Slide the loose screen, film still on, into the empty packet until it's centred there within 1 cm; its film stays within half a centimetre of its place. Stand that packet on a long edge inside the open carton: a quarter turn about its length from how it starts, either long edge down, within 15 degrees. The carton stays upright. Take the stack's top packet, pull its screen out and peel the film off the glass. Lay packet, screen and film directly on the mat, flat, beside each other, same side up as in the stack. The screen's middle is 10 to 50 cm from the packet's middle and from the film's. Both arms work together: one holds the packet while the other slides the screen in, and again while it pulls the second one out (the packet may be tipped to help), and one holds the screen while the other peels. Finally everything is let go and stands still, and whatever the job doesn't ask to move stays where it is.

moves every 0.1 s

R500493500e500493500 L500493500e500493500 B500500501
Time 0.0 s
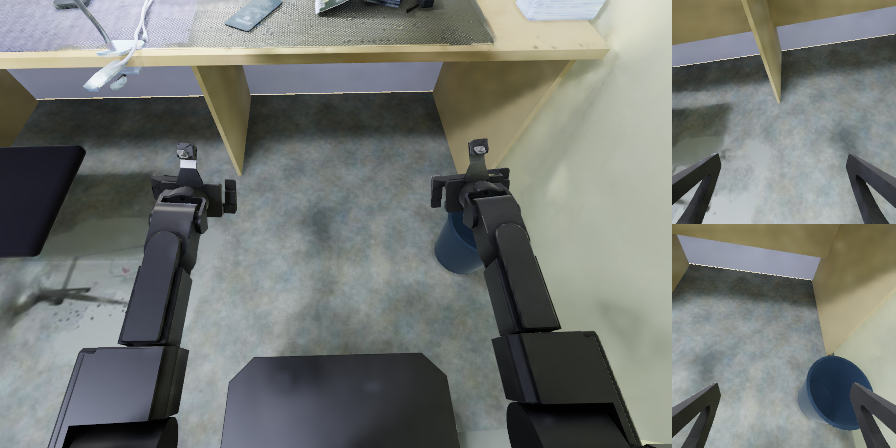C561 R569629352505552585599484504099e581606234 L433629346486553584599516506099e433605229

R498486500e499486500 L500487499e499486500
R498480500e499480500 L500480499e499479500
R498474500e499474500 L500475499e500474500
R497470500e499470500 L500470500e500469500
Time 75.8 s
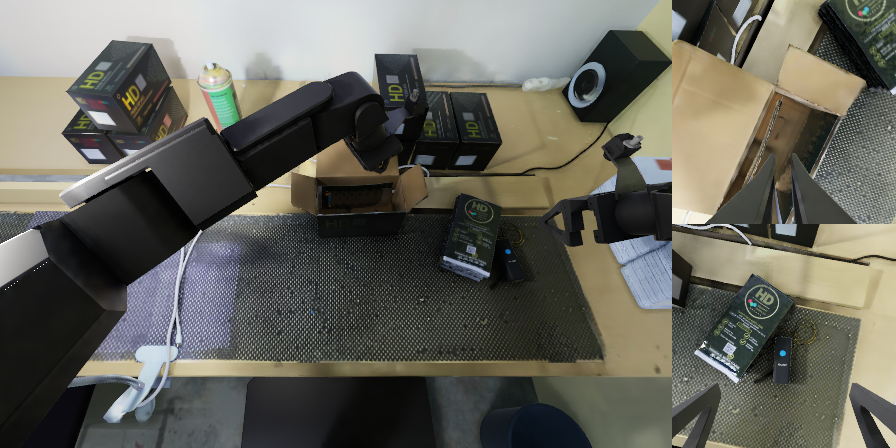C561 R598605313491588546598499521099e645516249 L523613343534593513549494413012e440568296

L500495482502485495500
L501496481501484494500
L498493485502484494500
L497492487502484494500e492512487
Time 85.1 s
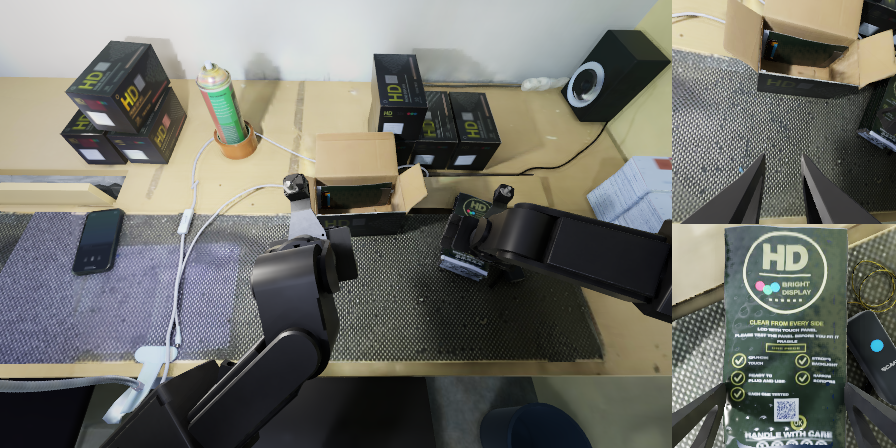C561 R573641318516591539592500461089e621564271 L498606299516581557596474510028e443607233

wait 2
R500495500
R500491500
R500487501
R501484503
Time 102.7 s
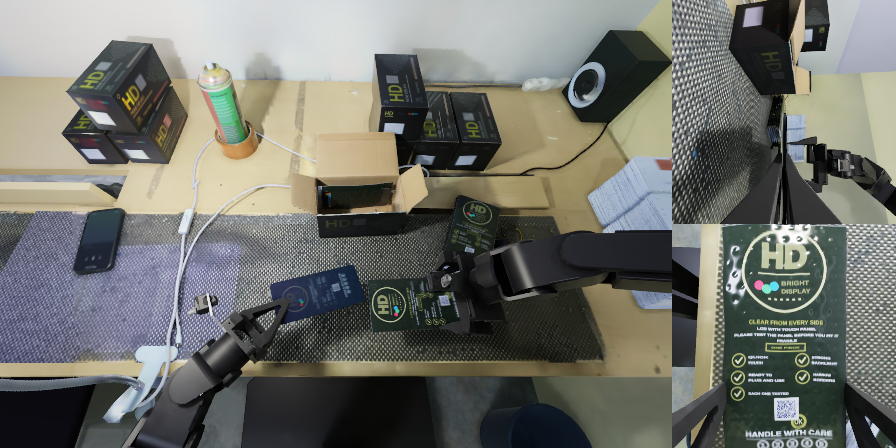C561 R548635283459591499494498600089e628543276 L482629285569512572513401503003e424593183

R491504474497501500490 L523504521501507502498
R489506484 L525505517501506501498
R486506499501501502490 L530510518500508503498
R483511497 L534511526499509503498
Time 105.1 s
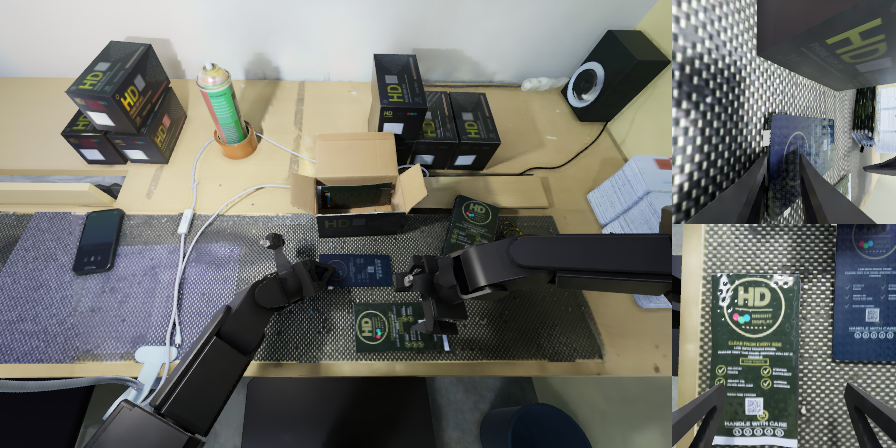C561 R537643288458591496495502600091e619554282 L497650306563557552565424504025e430605215

R476494545502502504495 L502492499505500508500
R478495539502501504495 L503494496503500507500
R481496535502501503500 L504495495502501506500
R483495529502501503500 L504494496503501505500
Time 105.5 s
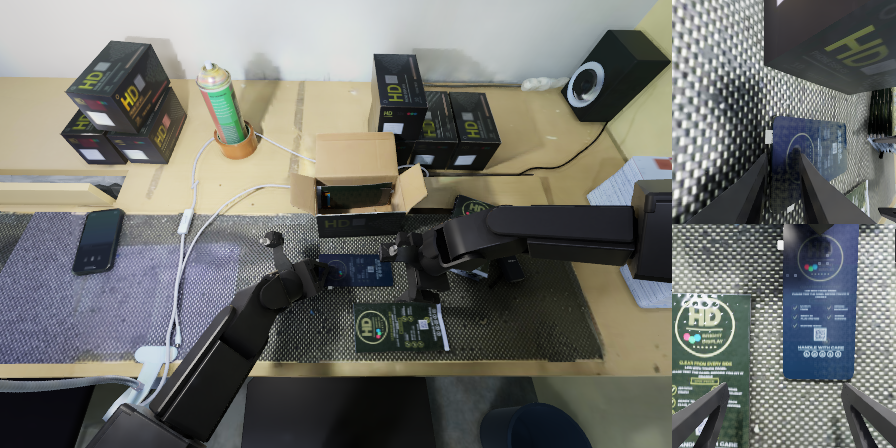C561 R532643299456590497496502600086e614554287 L495650306556562555573432503025e430605215

R484494523502501503500e490505506 L505494497503501503500
R487494515501501503500e494505502 L500495496503500507495
R488494509501501503500 L497496496503499511495
R489496502 L500493496503500508500
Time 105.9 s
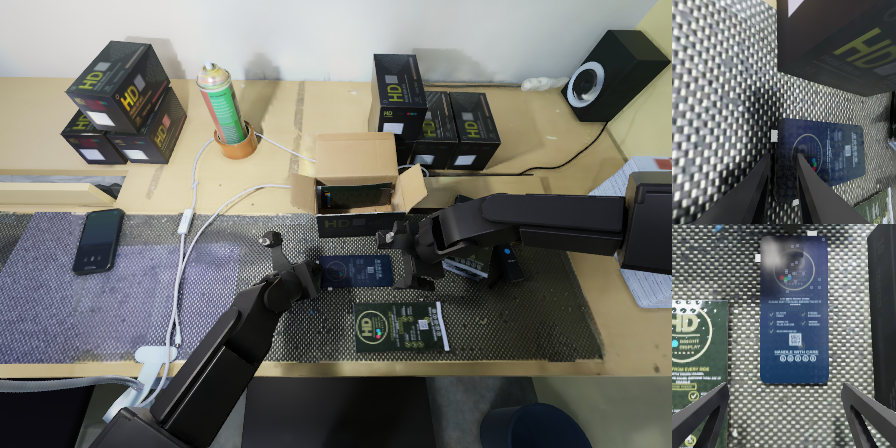C561 R531643304456590498497500600086e612554288 L492650306546567558581441504020e430605214

R488496501 L502493496503501506493
R488496501 L499494497503500507493
R488496501 L499495496503500507500
R490497500 L499495496503501507500
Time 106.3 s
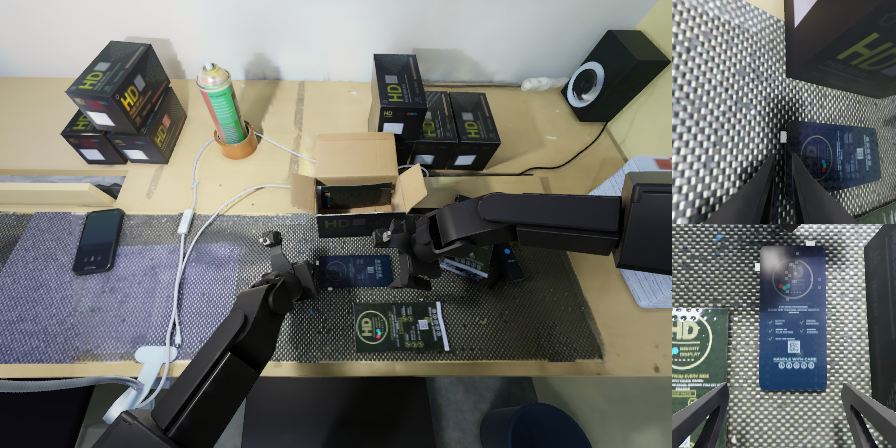C561 R529642304454589499497500600086e612555288 L490650306538570560587450504014e430605214

R495498500 L501496496502501505500
R498499499 L504496496
R498499500 L505496496
L506496497
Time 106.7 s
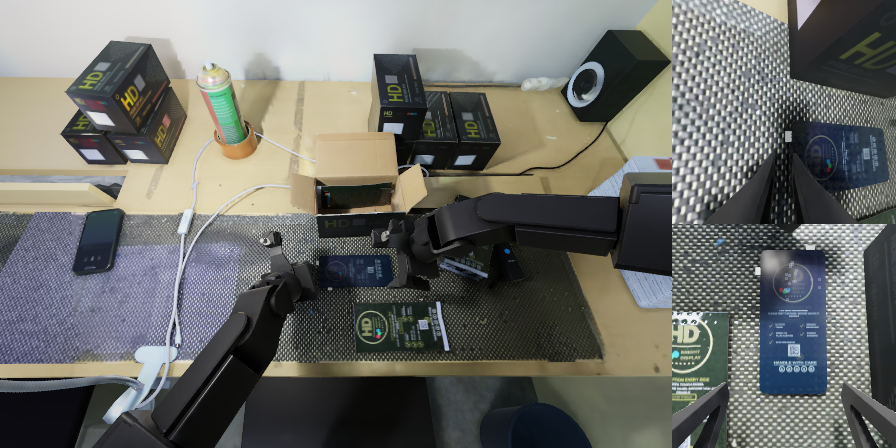C561 R528642304454589499497500600086e611555288 L489650306535571561588453504014e430605214

L506496497
L506496497
L504497497
L503498498
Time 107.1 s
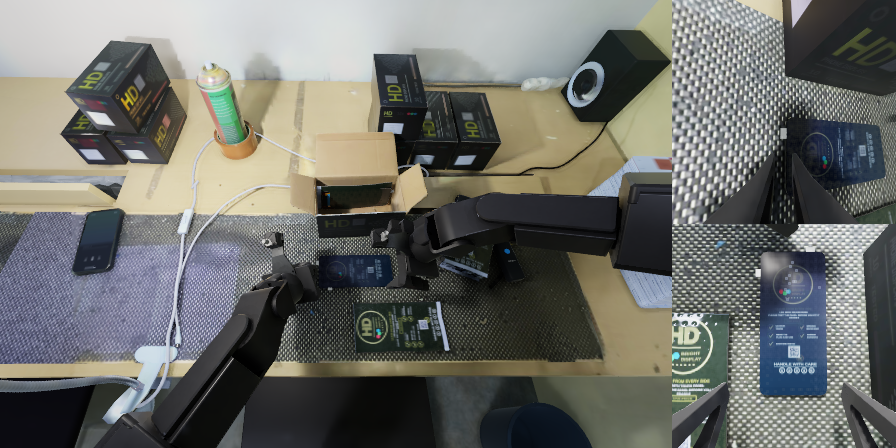C561 R528642304453588498497500600086e611555289 L490649305536571561588453503014e430604214

L502498500
L502498500
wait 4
R497509502 L500501501
R495517504 L500502501
R495521505 L501503501
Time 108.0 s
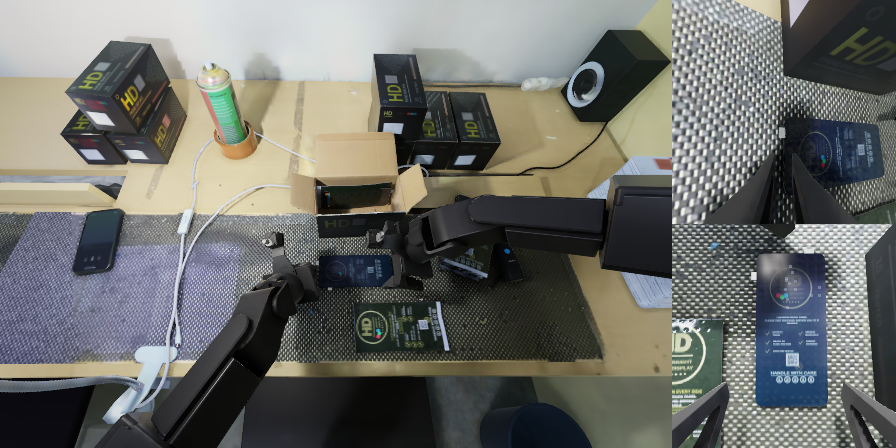C561 R526645305452588498497500600086e609557289 L490649305536570561588453503014e430604214

R499519504 L501503502
R502517503 L501504501499501500500
R502515501 L501504501
R502511499 L500504501
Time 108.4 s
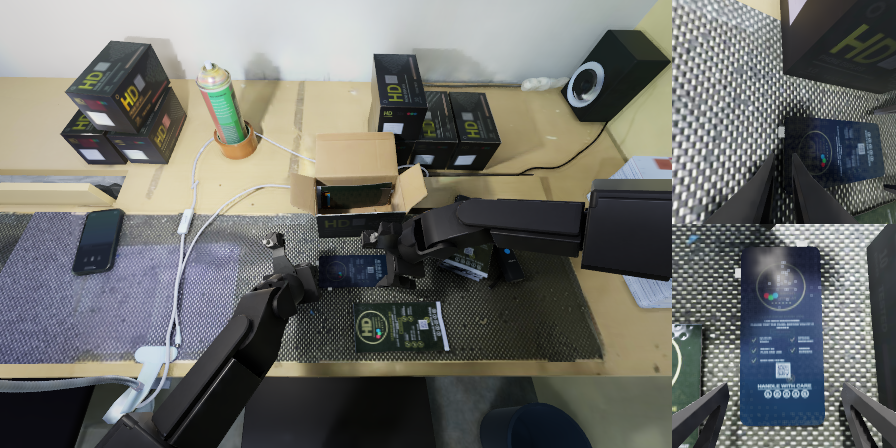C561 R524649307452588499498500600086e605560290 L490649305536571561588453502014e430604214

R503510498 L500505503
R504510497 L501507503
R504511497 L501506504500501499500
R503509497 L502504503
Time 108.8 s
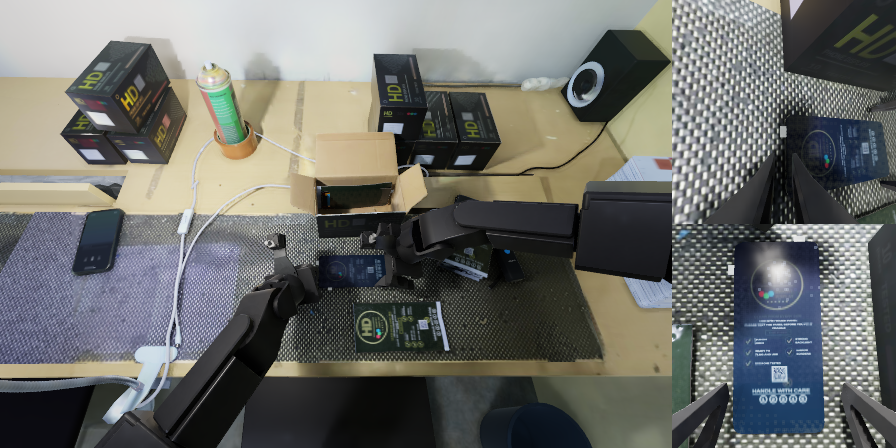C561 R524651308452588499498500600086e604561290 L491651305537571560588453501014e430605214

R504508497 L500504503
R504508496 L499503503
R504508496 L499503503
R504506495 L500502503
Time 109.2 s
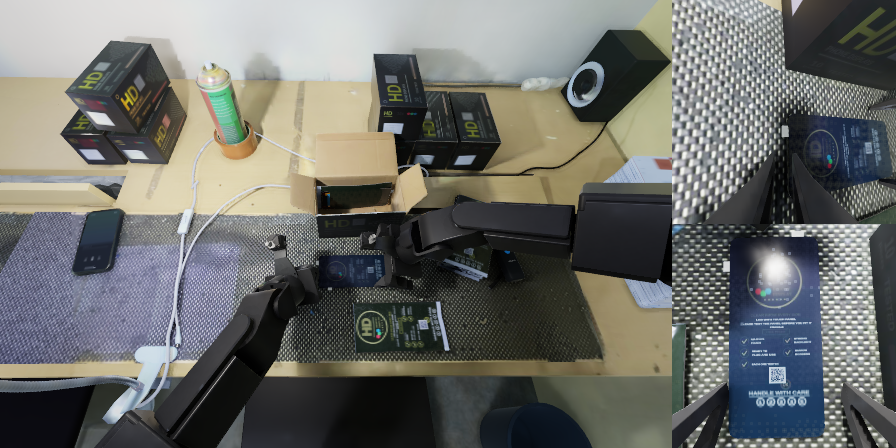C561 R524653308452588500498500600086e604562290 L491652305537571560588453501014e430605214

R504505495 L499501503
R504505495 L500500503
R504505495 L500500504
R504505495 L500500504
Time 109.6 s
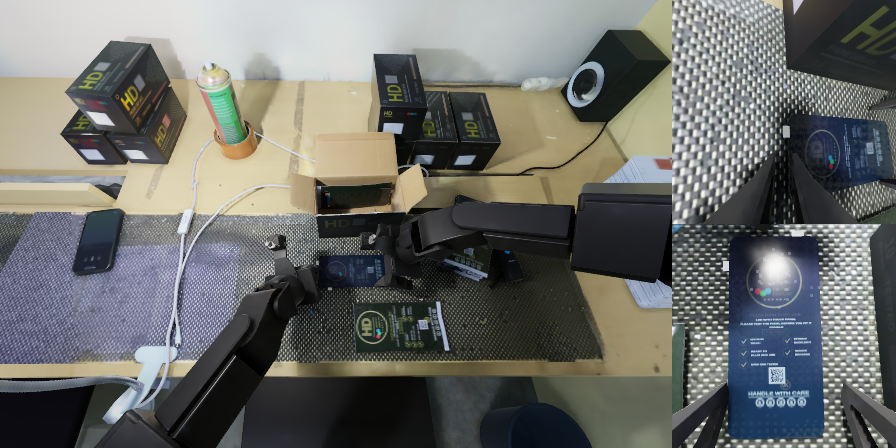C561 R524653308452588500498499600086e604562290 L491652305537571560588453501014e430605215

R504504495 L500500503
R503504496
R503504496
R503503497
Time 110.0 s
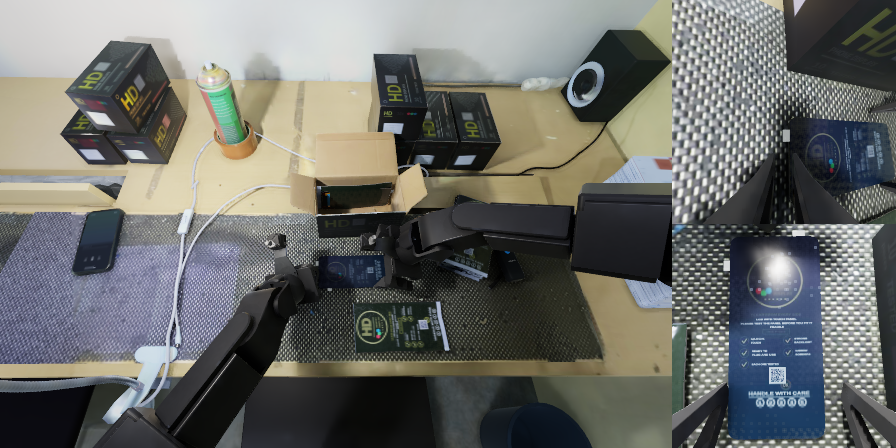C561 R524653308452588500498499600086e604562290 L491652305537571560588453501014e430605215

R503503497
R503503497
R503503497
R503503497
R503503497
R503503497
R503503497
R503503497
R503503497500499499460
R503503497500499499460
R504503500500500498460
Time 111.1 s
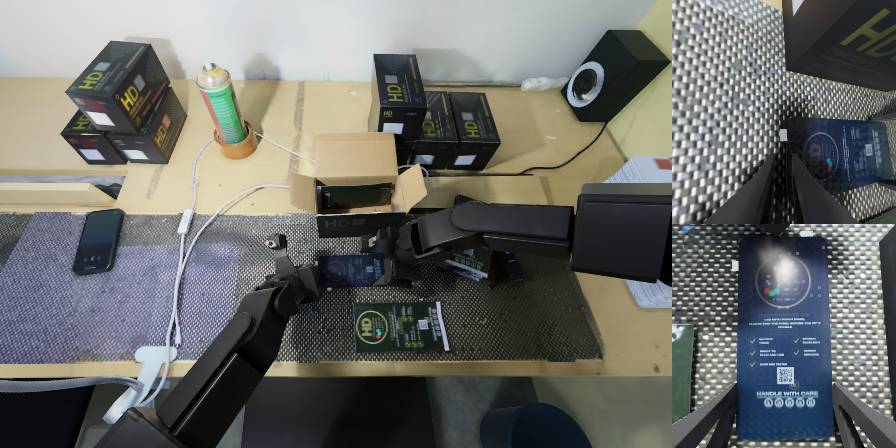C561 R523653307451587498496500600071e604562290 L491652305537571560588452501014e430605215

R505501501500501498460
R505500501500501498460
R505500501500501499460
R505500501
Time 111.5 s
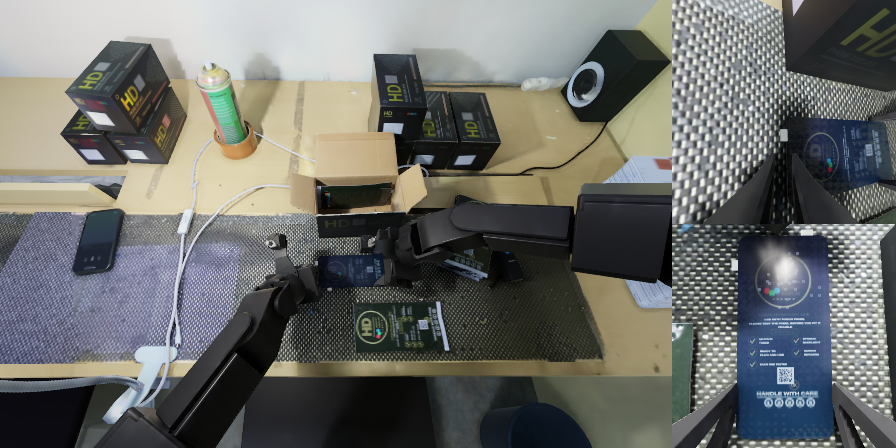C561 R524653307452588499496500600071e604562290 L491652305537571560588452501014e430605215

R504500501
R504500501
R504500501
R503500501
R503500501
R503500501
R503500501
R503500500
R503500501
R503500501
R503500500
R502500501
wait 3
L501499500
L503499500
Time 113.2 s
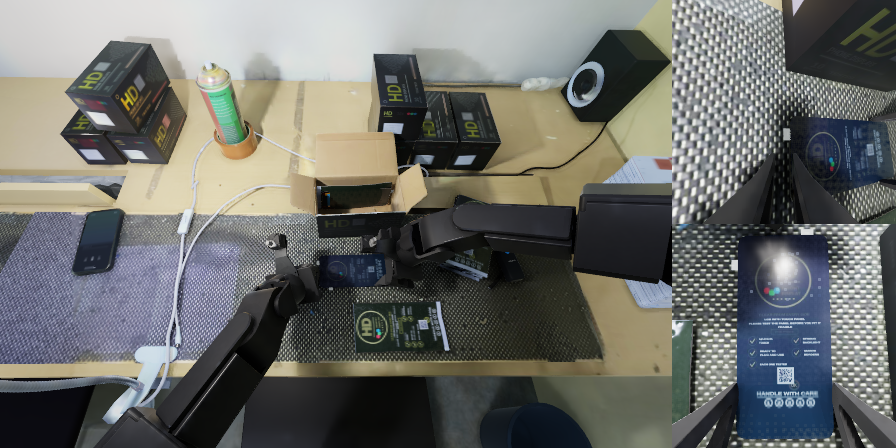C561 R524653307452588499497500600071e604562290 L491652305537571560588452501014e430605215

L505499501
L506499501
L506500500
L506501499
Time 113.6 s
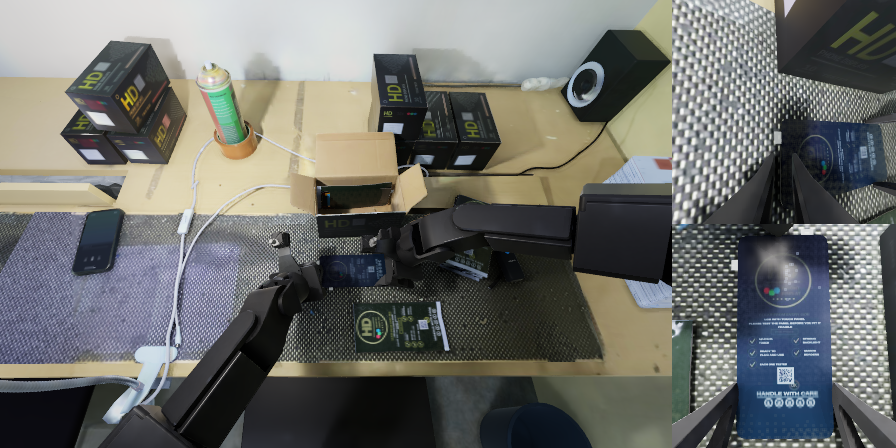C561 R524653307452588499497500600071e604562290 L493652306538570560587451501014e432605216

L505501499
L505500500
L507500500500500501500
L508499499
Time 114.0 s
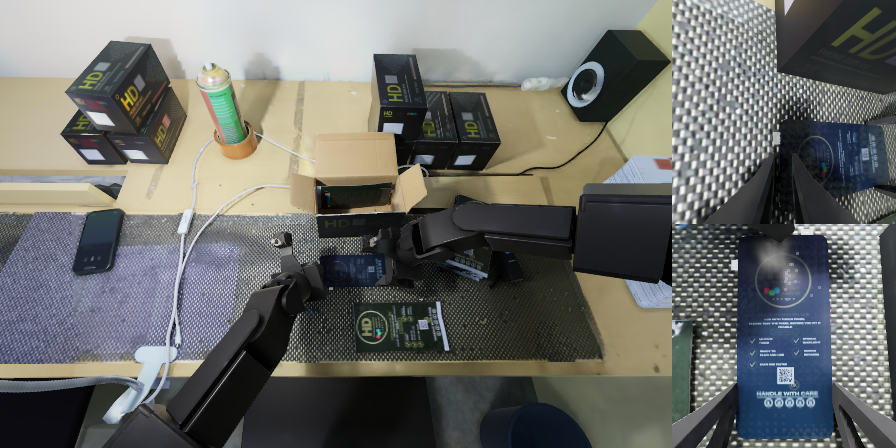C561 R524653307452588499497500600071e604562290 L493652306536571561588452503014e433606216

L508499499
L507499499
L507499498
L506498498
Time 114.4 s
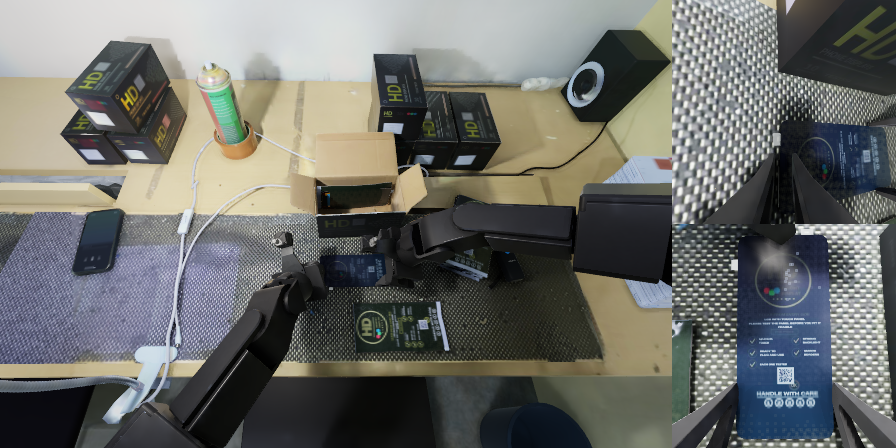C561 R524653307452588499497500600071e604562290 L494653307536571560588452504014e433606216

L506498498
L506498498
L506498498
L506498498
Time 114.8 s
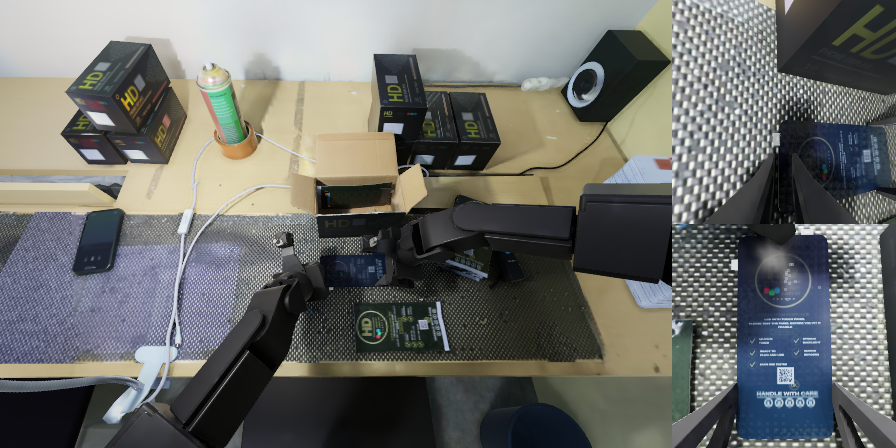C561 R524653307452588499497500600071e604562290 L494653307536571561588453503014e433606216

L505498499
L505498499
L504498499
L504499499
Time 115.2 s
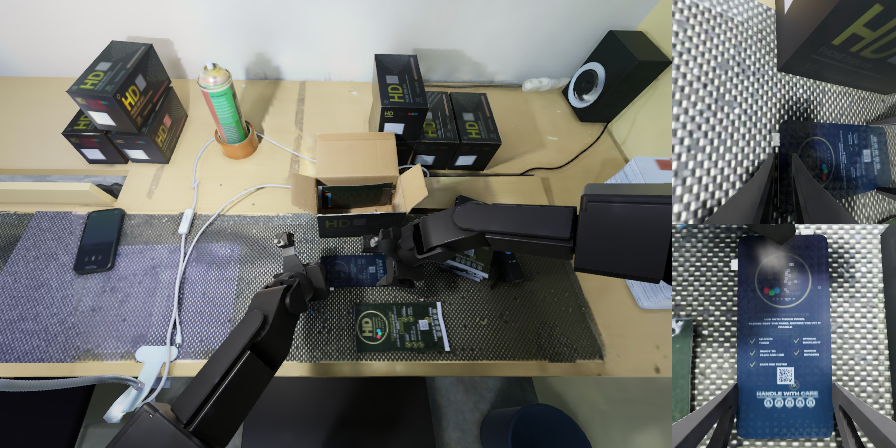C561 R525653307453588498497500600071e604562290 L494653307536571561588453503014e434606216

R498500500 L503499499
R498500500 L503499499
R498500500 L502499499
R498500500 L502499499
R497500500 L502499499
R497500500 L502500499
R497500500 L502499499
R497500500 L502500499
R497500500 L502500499
R497500500 L502499499
R497500500 L502500499
R497500500 L503499499
R497500500 L504499499
R497500500 L505500499
R497500500 L505500499
